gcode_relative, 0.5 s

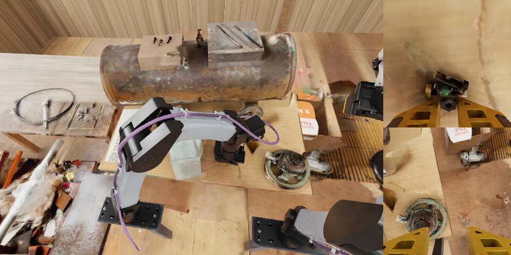R 254 -350 297, 43 -10 -90, -20 -98 1, 29. L 219 -59 12, 4 0 -100, -9 -100 0, 11. Camera -90 -20 694, 54 14 -83, 14 -99 -7

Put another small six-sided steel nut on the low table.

T1 G91 G1 X0.0 Y0.0 Z0.0 A0.0 B0.0 C0.0 S29.0
T2 G91 G1 X-1.8 Y0.6 Z69.8 A-4.6 B-3.1 C0.2 S6.5
